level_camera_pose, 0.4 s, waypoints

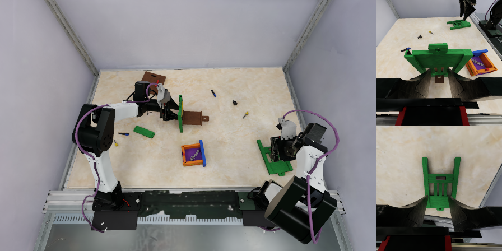R 370 802 293, -9 88 47, 99 3 15, 56. L -63 755 488, 98 17 -4, -4 0 -100, 44. Camera 862, -2 88 48, 100 3 0
R592701323491588547599503515056 L484689372598517496496500400044

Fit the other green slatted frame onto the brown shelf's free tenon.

R594703323493588547599500515056 L484689372598517496496500400032
